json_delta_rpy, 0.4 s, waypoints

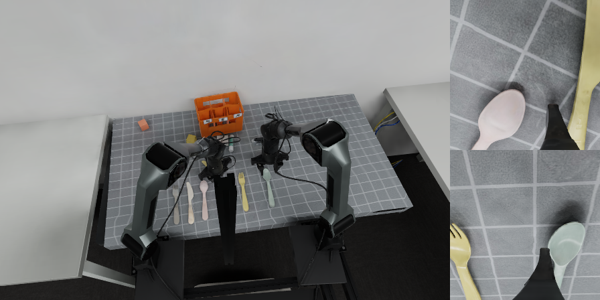R 270 -156 38, -22 0 -98, 4 -100 -1, 48. L 277 54 17, -1 0 -100, 47 -88 0, 36. Camera -200 46 970, 53 -3 -85, -10 -100 -2

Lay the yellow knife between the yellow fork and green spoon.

{"right": {"position": {"x": -18.5, "y": -98.9, "z": 60.5}, "rotation": {"roll": -1.2, "pitch": -19.5, "yaw": -5.9}, "grip": 0.42}, "left": {"position": {"x": 1.3, "y": -0.6, "z": -8.8}, "rotation": {"roll": -0.2, "pitch": -0.2, "yaw": 0.3}, "grip": 0.36}}
